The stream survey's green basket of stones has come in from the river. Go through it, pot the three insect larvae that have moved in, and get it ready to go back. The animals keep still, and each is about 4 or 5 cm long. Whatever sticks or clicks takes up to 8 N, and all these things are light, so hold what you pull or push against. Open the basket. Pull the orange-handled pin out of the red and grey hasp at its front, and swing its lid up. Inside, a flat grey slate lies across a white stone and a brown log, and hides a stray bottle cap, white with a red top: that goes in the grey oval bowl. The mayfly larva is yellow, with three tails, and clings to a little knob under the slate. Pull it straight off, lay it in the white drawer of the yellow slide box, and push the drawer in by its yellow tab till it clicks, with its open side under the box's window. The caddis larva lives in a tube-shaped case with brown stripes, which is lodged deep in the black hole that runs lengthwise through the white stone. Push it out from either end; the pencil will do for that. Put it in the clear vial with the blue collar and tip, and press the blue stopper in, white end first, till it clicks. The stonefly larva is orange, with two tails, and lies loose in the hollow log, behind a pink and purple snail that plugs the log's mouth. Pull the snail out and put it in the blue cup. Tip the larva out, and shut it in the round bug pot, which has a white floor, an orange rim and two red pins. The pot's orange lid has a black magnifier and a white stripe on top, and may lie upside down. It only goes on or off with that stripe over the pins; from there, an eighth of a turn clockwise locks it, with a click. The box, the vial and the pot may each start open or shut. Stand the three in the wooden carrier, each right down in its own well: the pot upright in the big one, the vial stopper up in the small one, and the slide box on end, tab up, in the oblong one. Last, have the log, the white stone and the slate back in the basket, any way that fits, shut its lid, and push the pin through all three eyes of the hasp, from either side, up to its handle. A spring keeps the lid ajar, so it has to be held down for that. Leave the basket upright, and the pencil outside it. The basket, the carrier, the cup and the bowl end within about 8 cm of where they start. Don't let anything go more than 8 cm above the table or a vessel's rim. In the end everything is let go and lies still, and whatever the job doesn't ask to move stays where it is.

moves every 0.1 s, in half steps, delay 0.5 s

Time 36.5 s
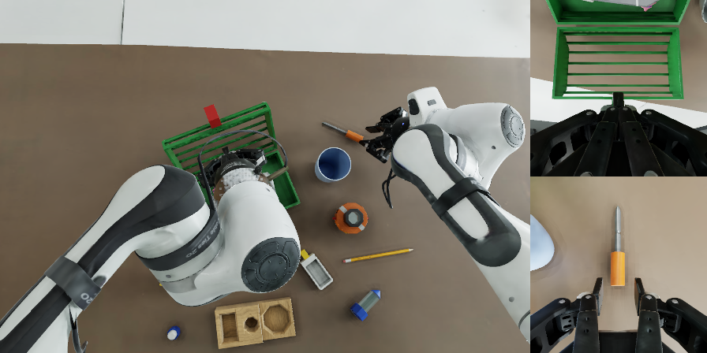C580 R570710309462590520545500589036e595598190 L485667290478581555407500463000e418588170

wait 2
R512486477495504496507 L512496474500498496500
R522474452489508490507 L525494448498496492500
R528462434487512487506 L532490432497494488500
R526454415486514485507 L529496436498488480514
R521450399488514484506 L521502446498482473506
R517454396488514484507 L514510457500482472505
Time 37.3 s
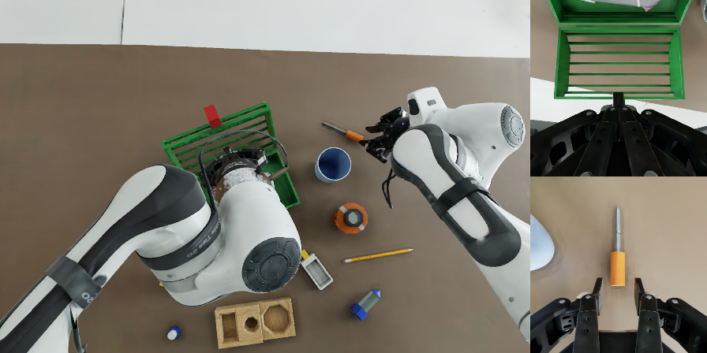C580 R570710309462590519545500589037e595598189 L486667289479581555407501463000e418588170

R507458391488514484506 L512518462498480469494
R499462389488516484506 L512522465497480467500
R492468393489514486506 L509520469495480468500
R484470391489514486507 L508520470495478468505
R479472391489514486507 L509520469494476466505
